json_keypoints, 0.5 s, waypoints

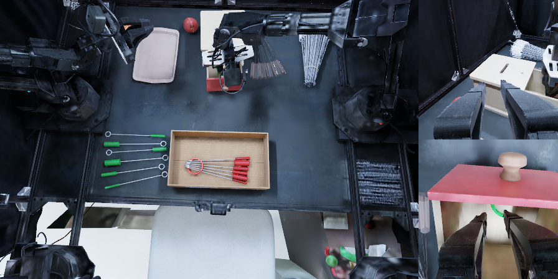R 117 -16 59, -6 -3 -100, -19 98 -2, 16. L 163 213 220, 54 -84 -4, -84 -54 1, 16. Camera -312 20 831, 25 2 -97, 4 -100 -1
{"right": {"points": [123.6, -12.6, 179.1, 120.4, -33.8, 59.7, 113.4, 2.0, 59.1]}, "left": {"points": [98.8, 314.3, 225.5, 148.5, 203.8, 220.3, 178.4, 222.9, 219.9]}}

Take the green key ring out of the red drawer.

{"right": {"points": [121.8, -13.1, 146.5, 117.9, -36.1, 27.5, 110.7, -1.3, 26.3]}, "left": {"points": [98.7, 314.3, 225.6, 147.9, 203.4, 220.6, 178.7, 223.1, 220.2]}}
